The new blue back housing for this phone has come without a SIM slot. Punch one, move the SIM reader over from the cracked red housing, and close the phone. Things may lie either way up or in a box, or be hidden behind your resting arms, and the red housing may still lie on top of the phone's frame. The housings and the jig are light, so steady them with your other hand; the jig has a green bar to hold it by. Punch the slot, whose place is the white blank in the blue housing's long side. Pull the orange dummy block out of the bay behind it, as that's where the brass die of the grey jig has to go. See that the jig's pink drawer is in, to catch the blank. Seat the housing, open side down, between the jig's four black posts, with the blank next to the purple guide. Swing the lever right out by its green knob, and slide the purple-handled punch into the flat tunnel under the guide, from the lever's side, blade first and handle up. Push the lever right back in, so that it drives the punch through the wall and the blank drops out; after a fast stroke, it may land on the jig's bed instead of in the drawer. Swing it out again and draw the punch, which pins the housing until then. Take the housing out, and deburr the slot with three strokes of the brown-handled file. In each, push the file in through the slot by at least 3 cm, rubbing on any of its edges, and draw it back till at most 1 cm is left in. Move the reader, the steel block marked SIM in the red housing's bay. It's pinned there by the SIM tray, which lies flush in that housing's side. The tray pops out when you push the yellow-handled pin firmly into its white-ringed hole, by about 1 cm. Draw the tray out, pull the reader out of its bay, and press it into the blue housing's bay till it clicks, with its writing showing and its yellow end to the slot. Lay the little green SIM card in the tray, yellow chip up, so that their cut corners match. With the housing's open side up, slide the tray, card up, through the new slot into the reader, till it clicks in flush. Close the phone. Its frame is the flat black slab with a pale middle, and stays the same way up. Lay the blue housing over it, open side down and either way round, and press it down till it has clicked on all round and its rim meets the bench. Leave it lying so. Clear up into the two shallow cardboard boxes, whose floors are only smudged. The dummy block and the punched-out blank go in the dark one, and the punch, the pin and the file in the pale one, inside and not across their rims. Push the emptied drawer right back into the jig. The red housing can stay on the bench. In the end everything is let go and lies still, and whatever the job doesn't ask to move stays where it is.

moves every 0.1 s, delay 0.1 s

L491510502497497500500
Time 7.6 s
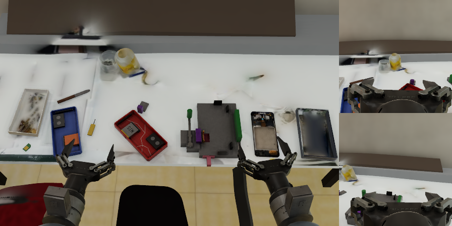C558 R551702360486524596599499515103e564699199 L445703360515526596599501485104e430700199

L482520503495493500500
L471532506492489499500e492501509
L465541507489487499500e488501513
L461545508488487500500
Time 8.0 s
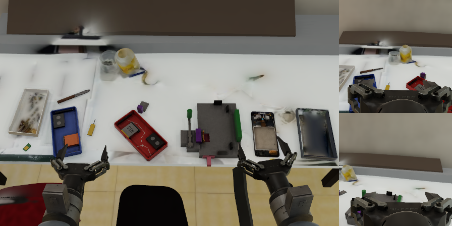C558 R551702360486524596599499515103e564699199 L436713362503534594600499497104e430701201

L462546508489486499500
L464542507490487499500e498503521
L469538506490488499500e490502521
L476527505493492500500
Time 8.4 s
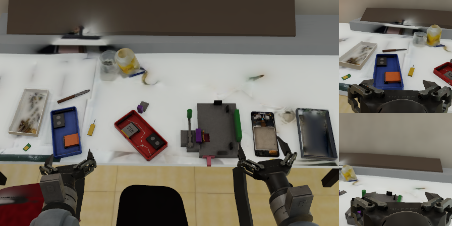C558 R551702360486524596599499515103e564699199 L421730365487548587599499516104e430702208

L486519504495495500500
L492511501497497500500
L498503501e491498502
Le489498500
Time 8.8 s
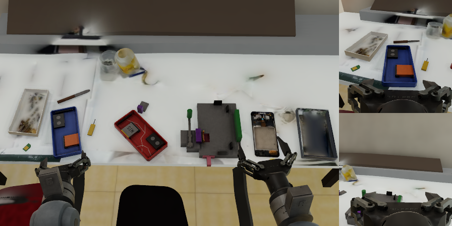C558 R551702360486524596599499515103e564699199 L416736366481553582597500523104e429703213

hold
hold
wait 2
L499507507
L499513514
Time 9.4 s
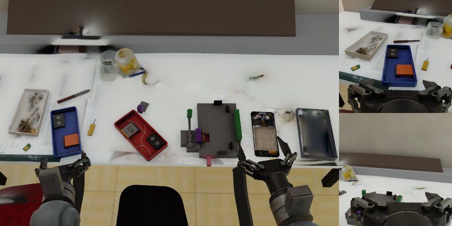C558 R551702360486524596599499515103e564699199 L416736367481553583597500523104e426702214

L499514514e484497514
L498512511e479496512
L496509509
L499508508
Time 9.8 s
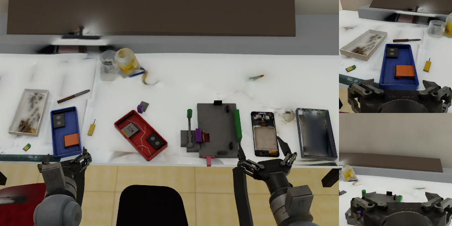C558 R551702360486524596599499515103e564699199 L415741372481553583597500523104e422701219

L499504505
L500502502e492498502
L501500500500500500460e492498501
L500500500500500500460
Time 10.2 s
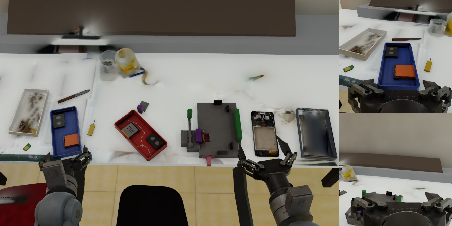C558 R551702360486524596599499515103e564699199 L415742373481553582597500523100e420701221

L501500500500500500460
L500499500500500500460
L500499500500500500460
L500500500500500500460
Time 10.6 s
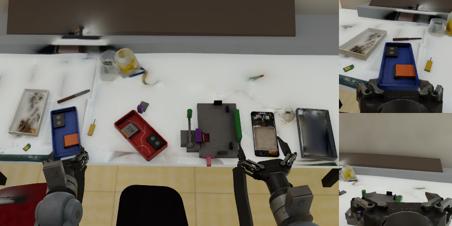C558 R551702360486524596599499515103e564699199 L415742373481553582597500523084e419701221

hold
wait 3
R486502504496496497460 L501486500
R472504508492492493460 L502473501501501500490
R453501515489487489460e534500549 L524469506504509500490
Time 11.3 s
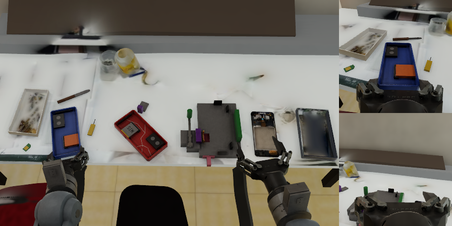C558 R547703361483529594598497518084e568699203 L416740373481554582597500523084e418700221

R443502518486484487475e600469586 L544476508505517500490e470490500
R438502520484483485487 L562484507505523500490e465487503
R440512518482482480495e611388652 L566484508506525501490
R440519518478480477500e565368661 L570483510507525500490
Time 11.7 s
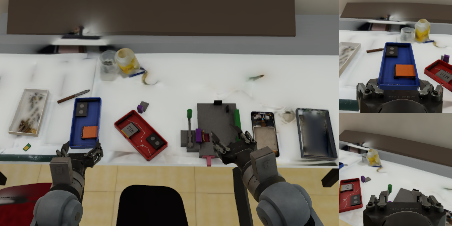C558 R523702368469546583592492539051e594687232 L434731375502548587600499498084e409697222

R449522522477481473500e521351658 L568484510507525500490
R461518527479483473500e486350639 L567486510506525500490
R467514531481484473500e458352619 L567486510506525501490
R481506533487489478500e450377586 L562486510506523501490
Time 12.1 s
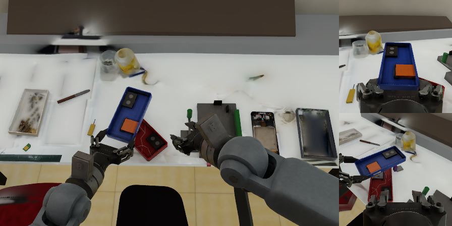C558 R497709369461571559576489564050e603652276 L463725378535540585592500462084e403693230

R491498533493493483500e451407555 L556488509505522500490
R503493526499498491500 L540492507504516500490
R503501507 L526495506503510500490
R503502501 L514499502501505500490
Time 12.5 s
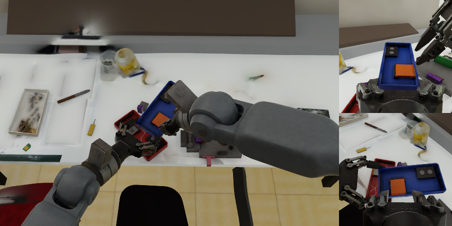C558 R492709378469582548568484572050e590622297 L484721381556535575579504439084e402691242

Re498490502 L506498501
Re498490502
hold
hold
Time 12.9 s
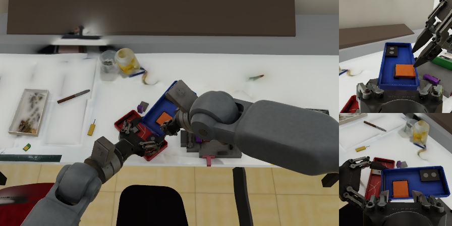C558 R493709378470583548568484572050e589620298 L486720381558534574577504437084e403691244

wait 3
R497509505501498498500
R494517511502495496500
R495519510501496497500
R500516508e484488507
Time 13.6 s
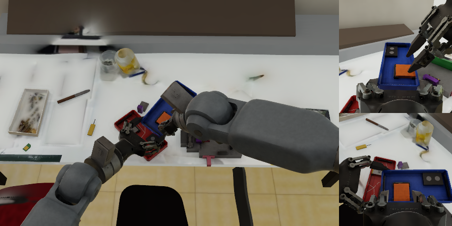C558 R490713381470583547564481574050e585620300 L486720381559534573577504436084e403691244

R502514506e486483506
R503511506
R503507504
R501503501
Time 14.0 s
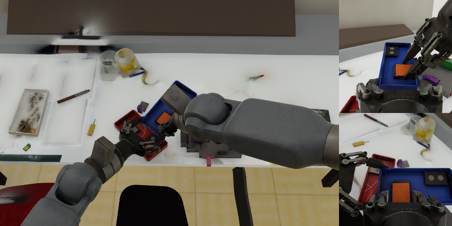C558 R491718383470583547564480575050e581617302 L486720381559534573577504436084e403691244

R500501500500500499460
R500501499500500500460
R500501499500500500461
R500501499500499500464e499496500
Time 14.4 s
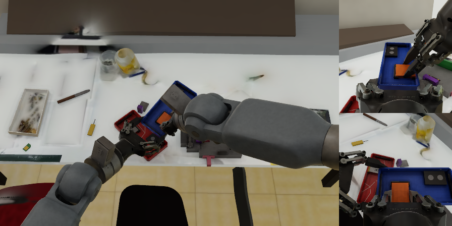C558 R491718383471583548564480574037e581617302 L486720381559534573577504436084e403691244

R500501499500499500464
R500501499500500500464
hold
hold
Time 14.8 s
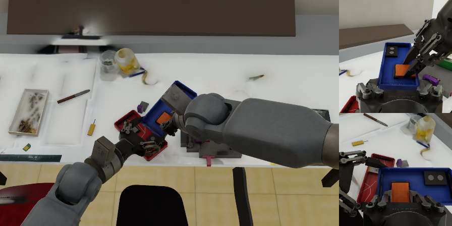C558 R491718383470583548563480575037e581616302 L486720381559534573577504436084e403691244

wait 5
R500499498
R500497498
R499495498e494484502
R498494498e492479502
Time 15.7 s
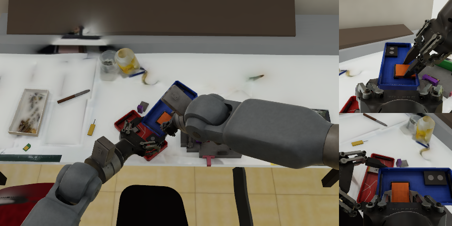C558 R491718383470583548564480574037e581615302 L486720381559534573577504436084e403691244

R497491498 L498502501
R496489497 L498503501
R495485496 L497504500
R498484497e495478499 L498502500
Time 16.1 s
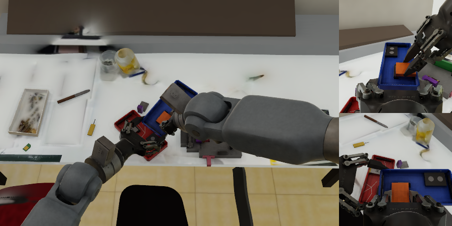C558 R490715382470583547563480575037e579609302 L486720381559534573577504436084e403691244

R500488501e495481500
R500493502
hold
hold
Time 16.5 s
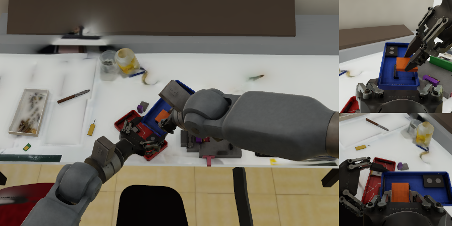C558 R490712381470583547563480575037e578605302 L486720381559534573577504436084e403691244

R501499502
R501499502
R501498502
R501498502
R501498502
R501499502
R501499502
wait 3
R511492501500502500490
R522485502499504501490
R544482505499508502490
R558484506498510502490e533482482
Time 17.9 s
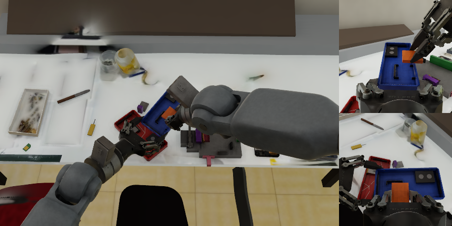C558 R497709382472583548567481572037e583602299 L486720381559534573577504436084e403691244

R567487508498512502490e534483479
R566487509498512502490
R567492508498512503490
R567494508498512503490
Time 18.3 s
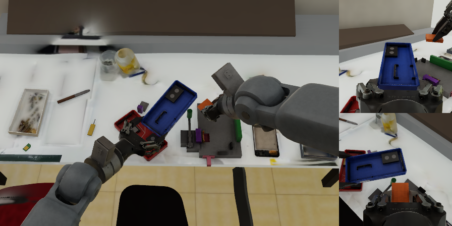C558 R523703385477583550578485560037e597597291 L486720381559534573577504436084e403691244

R568498507498512503490
R568498509498512502490
R569500509497513502490
R569500510498513503490
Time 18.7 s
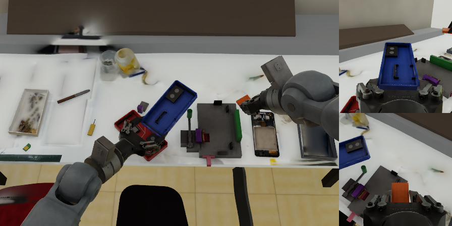C558 R551702387482584551588490547037e608598282 L486720381559534573577504436084e403691244

R569508510498512503490
R569516509498512502490e509505492
R565528508498512501490e504510498
R561536508498511501490
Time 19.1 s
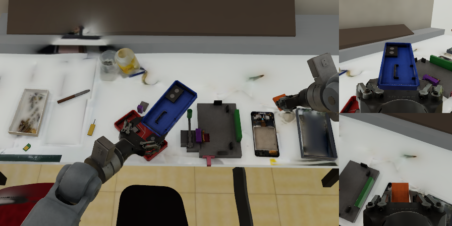C558 R580708391488585551595495530037e613601277 L486720381559534573577504436084e403691244

R558543506498510502490
R558545506498511502490
R554543506498510501490
R550540507498509501490
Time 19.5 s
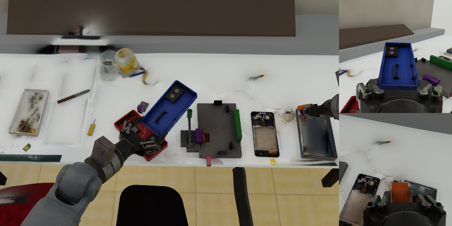C558 R599723393492586550598499518037e613609279 L486720381559534573577504436084e403691244

R535535505499506501490
R523532503500504500490
R507523502
R502517501
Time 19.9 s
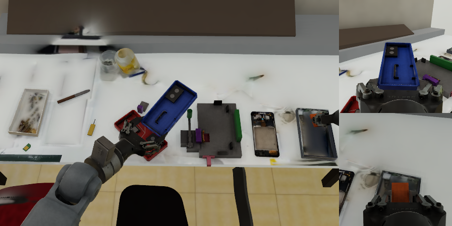C558 R611737394494587549599500511037e610618283 L486720381559534573577504436084e403691244

R499511502
R499510501
R498505501
R499502501
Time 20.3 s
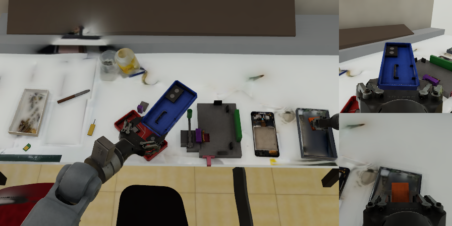C558 R612741394495587549599500511037e608622284 L486720381559534573577504436084e403691244

R499500501500500500514
R498500501500500500512
R498500500500500500510
hold
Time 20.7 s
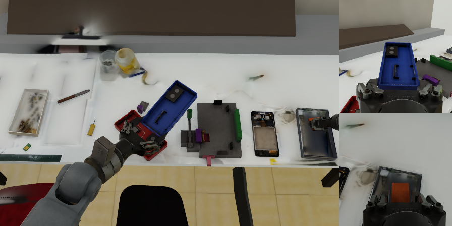C558 R612742394495587549599500511047e608622284 L486720381559534573577504436084e403691244

hold
hold
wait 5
R499485500 L507498501495500493490
R499471499500500501500 L514496502491499485490
